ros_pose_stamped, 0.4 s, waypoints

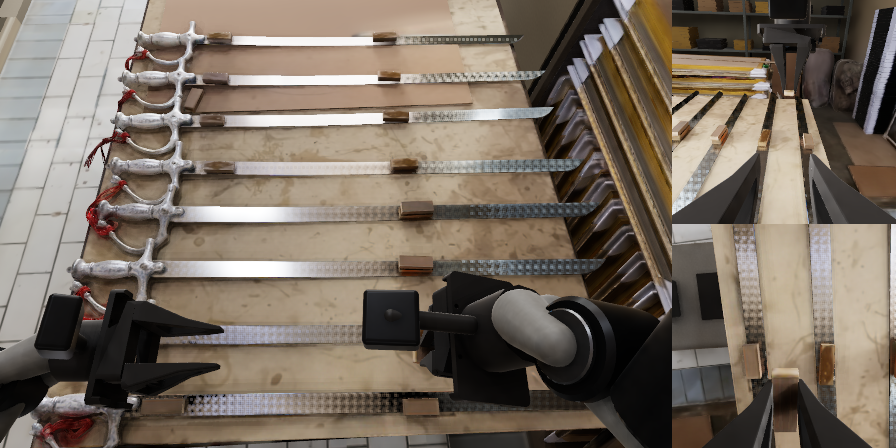R 387 -129 121, 0 32 -95, 100 -6 -2, 15. L 390 88 136, 2 -100 2, -100 -2 2, 31. Camera 313 -33 552, 45 0 -89, 0 -100 0
right_pose: {position: {x: 0.3874, y: -0.1286, z: 0.1212}, orientation: {x: -0.720, y: -0.674, z: -0.113, w: 0.120}}
right_gripper: {position: 0.0146}
left_pose: {position: {x: 0.3903, y: 0.0876, z: 0.1365}, orientation: {x: 0.502, y: -0.486, z: 0.506, w: 0.505}}
left_gripper: {position: 0.0309}

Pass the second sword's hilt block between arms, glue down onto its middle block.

right_pose: {position: {x: 0.3969, y: -0.1351, z: 0.1123}, orientation: {x: -0.727, y: -0.686, z: -0.012, w: 0.010}}
right_gripper: {position: 0.0095}
left_pose: {position: {x: 0.3883, y: 0.0886, z: 0.1365}, orientation: {x: 0.502, y: -0.489, z: 0.503, w: 0.505}}
left_gripper: {position: 0.0313}
